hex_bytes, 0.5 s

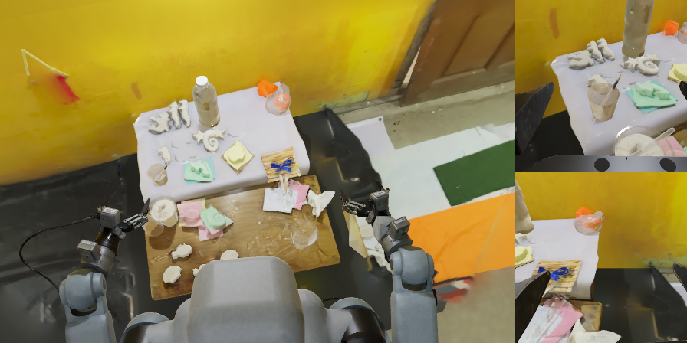R 289 1032 444, -32 30 90, 94 1 33, 101. L -369 1022 399, 20 26 94, 98 -2 -20, 101. Camera 1285, 0 91 42, 100 0 0

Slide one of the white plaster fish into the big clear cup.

5166745BCA2887F789000440A6265B35466CA7E331
